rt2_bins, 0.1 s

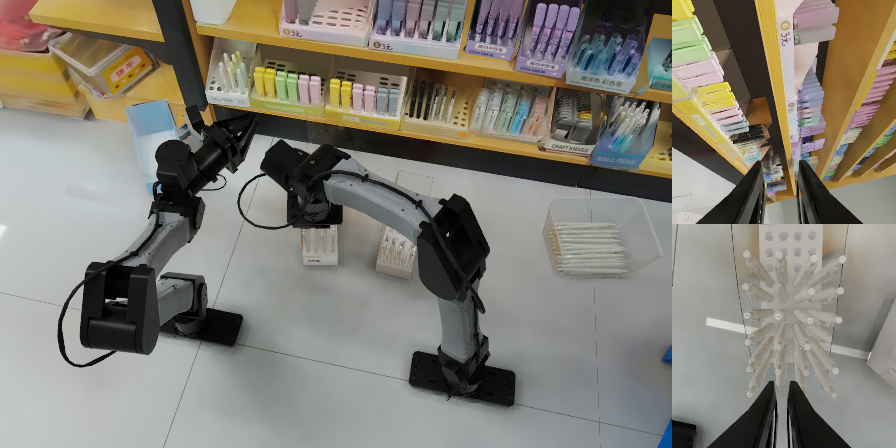R 205 62 161, 27 9 -96, 22 -98 -3, 10. L 317 213 289, 88 -47 12, -17 -8 98, 23. Camera -379 -109 1100, 52 12 -84, 21 -98 0

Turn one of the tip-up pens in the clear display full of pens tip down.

0 128 128 128 128 128 128 229 128 128 128 128 128 128 194
